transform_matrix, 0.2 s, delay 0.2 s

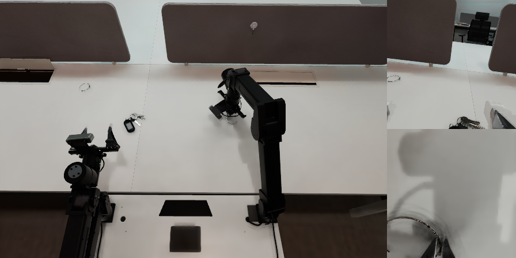R 438 -195 15, -1 0 -100, 83 55 -1, 4. L 242 311 196, 100 4 5, 4 -99 10, 86. Camera -135 -25 864, 50 0 -87, 0 -100 1
right matrix: -0.554 0.832 -0.014 0.438 0.833 0.554 -0.003 -0.195 0.005 -0.014 -1.000 0.015; gripper: 0.004
left matrix: -0.051 0.040 0.998 0.242 0.099 -0.994 0.044 0.311 0.994 0.101 0.047 0.196; gripper: 0.086

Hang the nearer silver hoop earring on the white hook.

right matrix: -0.495 0.869 0.025 0.440 0.869 0.495 0.005 -0.198 -0.008 0.024 -1.000 0.033; gripper: 0.000
